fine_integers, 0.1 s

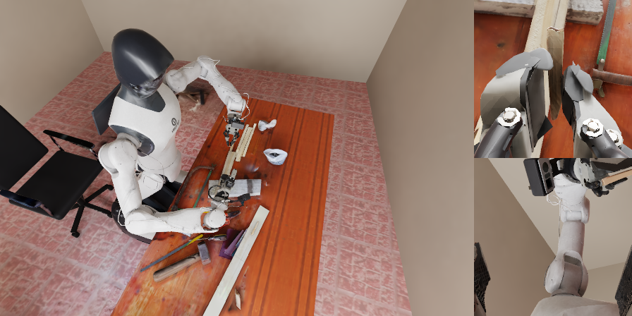R 426 -52 195, 2 99 11, -47 10 -88, 87. L 346 153 157, 13 -87 -47, -94 -26 24, 7. Camera 654 -681 1170, -19 59 -79, 95 30 0
42598,-5192,19451,-14276,3678,3848,8732,34635,15308,15704,18268,-11922,8652,690

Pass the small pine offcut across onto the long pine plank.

42596,-5193,19442,-14276,3679,3848,8780,37886,9934,17793,17258,-9942,9727,0
